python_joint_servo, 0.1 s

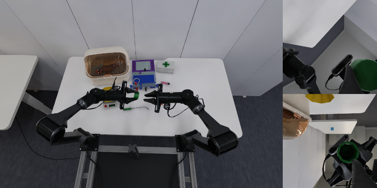R joints 21 65 -40 74 54 77, 191 -56 312, 17 91 -37, -99 17 -4, 22. L joints -31 74 -41 -87 41 -21, 216 10 298, 20 -90 -39, 69 -16 71, 38. Camera -175 -42 1079, 45 2 -89, 1 -100 -2
right.servo_j([0.362, 1.128, -0.695, 1.298, 0.937, 1.349])
right.gripper.move(0.022)
left.servo_j([-0.540, 1.291, -0.724, -1.512, 0.719, -0.363])
left.gripper.move(0.038)

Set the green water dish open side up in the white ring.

right.servo_j([0.393, 1.149, -0.689, 1.324, 0.904, 1.327])
right.gripper.move(0.021)
left.servo_j([-0.540, 1.290, -0.722, -1.515, 0.718, -0.363])
left.gripper.move(0.000)
